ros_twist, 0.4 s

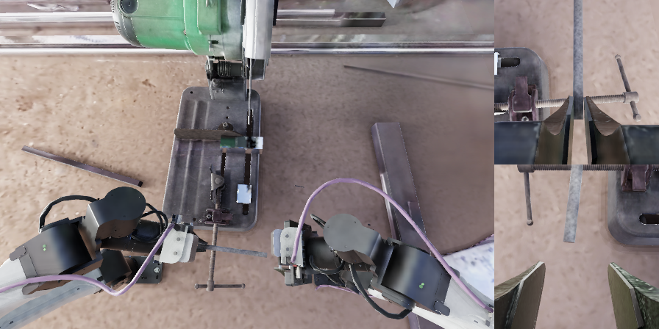R 50 -96 174, 0 83 -56, 100 -2 -4, 59. L 62 69 196, -12 -86 -49, -99 12 5, 10. Camera 56 -31 738, 33 1 -94, 1 -100 -1

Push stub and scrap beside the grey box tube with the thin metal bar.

right_twist: {linear: {x: 0.001, y: 0.026, z: -0.001}, angular: {x: 0.00, y: 0.00, z: 0.02}}
right_gripper: {position: 0.060}
left_twist: {linear: {x: -0.005, y: -0.003, z: 0.000}, angular: {x: 0.00, y: 0.01, z: 0.00}}
left_gripper: {position: 0.000}
